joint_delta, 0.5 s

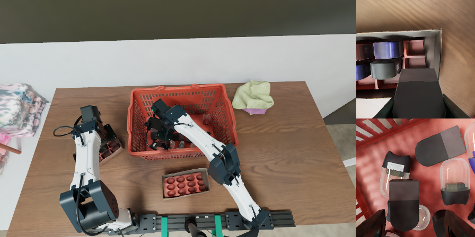R joints 42 140 134 -71 -11 -28, 374 119 103, 3 28 -96, 94 -33 -7, 54. L joints 17 97 79 -55 -4 -15, 350 376 147, 25 16 -96, 55 -84 1, 36. Camera 46 59 916, 46 -2 -89, -3 -100 0

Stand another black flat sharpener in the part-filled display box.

R505501494504500501501 L506512497510507488489
